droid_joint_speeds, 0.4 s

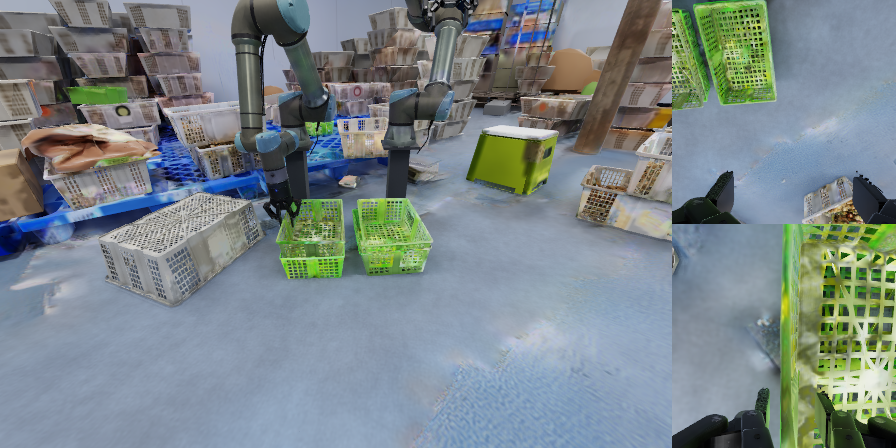R joints 77 -47 126 -168 -85 -17, 481 -203 131, 0 10 -100, -7 99 9, 37. L joints 72 -126 112 -103 -82 -14, 374 309 720, 46 1 -89, 1 100 2, 87. Camera 1374 49 626, -87 -7 -48, -7 100 -3

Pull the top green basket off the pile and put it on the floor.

[-0.01, -0.14, 0.02, 0.12, 0.00, -0.01, 0.58, 0.00, 0.00, 0.00, 0.00, 0.00, 0.00, 0.00]
